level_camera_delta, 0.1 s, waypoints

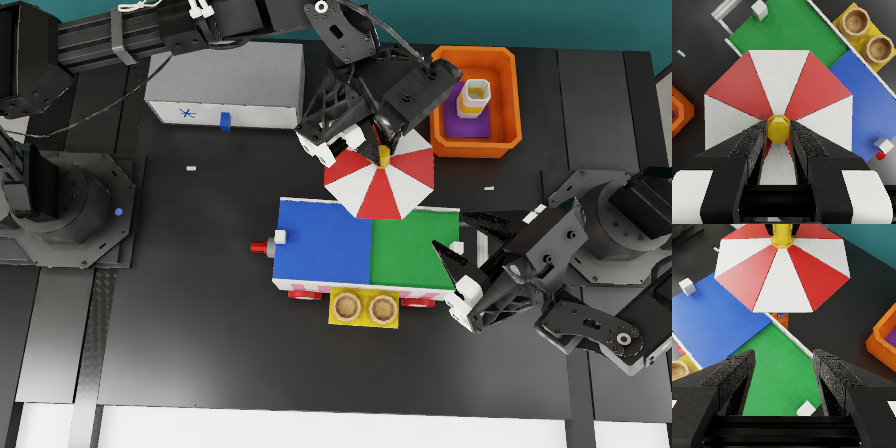R 148 539 131, -56 53 64, 74 -3 67, 47. L 60 516 224, 35 87 -35, -73 2 -68, 15. Camera 791, 1 97 26, 100 -1 0

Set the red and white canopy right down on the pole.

R501500499500500500499 L497509500500500501485
